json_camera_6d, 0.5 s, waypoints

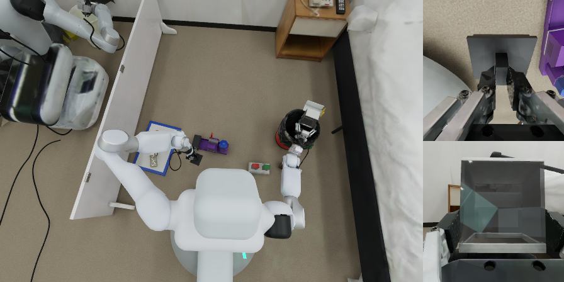R 609 -140 1227, 41 -91 2, 90 40 -20, 76. L -103 116 1326, 28 42 86, 39 -87 30, 14. Camera 1491, 0 -32 -95
{"right": {"position": [0.609, -0.140, 1.227], "rotation": [-0.174, -0.103, -0.979, 0.896, 0.396, -0.201], "gripper": 0.076}, "left": {"position": [-0.103, 0.116, 1.326], "rotation": [-0.879, -0.252, 0.406, 0.389, -0.870, 0.304], "gripper": 0.014}}

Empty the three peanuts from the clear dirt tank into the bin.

{"right": {"position": [0.603, -0.144, 1.235], "rotation": [-0.303, -0.209, -0.930, 0.859, 0.363, -0.362], "gripper": 0.036}, "left": {"position": [-0.103, 0.116, 1.326], "rotation": [-0.879, -0.251, 0.405, 0.388, -0.870, 0.304], "gripper": 0.000}}
